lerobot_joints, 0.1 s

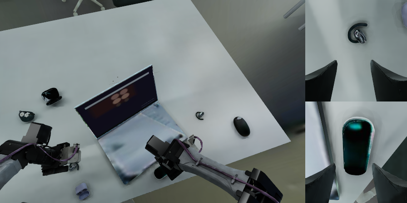R joints 56 114 84 -61 9 108, 205 -82 44, 13 -10 -99, -78 -63 -4, 60. L joints -8 73 47 -58 19 72, 200 346 74, 6 -34 -94, -99 -17 0, 55. Camera 64 -19 895, 47 0 -88, 4 -100 1
{"right_j1.pos": 56.3, "right_j2.pos": 114.0, "right_j3.pos": 84.3, "right_j4.pos": -60.9, "right_j5.pos": 9.4, "right_j6.pos": 107.7, "right_grip.pos": 69, "left_j1.pos": -8.0, "left_j2.pos": 72.9, "left_j3.pos": 46.9, "left_j4.pos": -57.5, "left_j5.pos": 19.5, "left_j6.pos": 71.5, "left_grip.pos": 63}

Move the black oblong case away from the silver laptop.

{"right_j1.pos": 56.3, "right_j2.pos": 117.1, "right_j3.pos": 82.9, "right_j4.pos": -58.9, "right_j5.pos": 9.7, "right_j6.pos": 107.8, "right_grip.pos": 69, "left_j1.pos": -8.0, "left_j2.pos": 72.9, "left_j3.pos": 46.9, "left_j4.pos": -57.5, "left_j5.pos": 19.5, "left_j6.pos": 71.5, "left_grip.pos": 63}
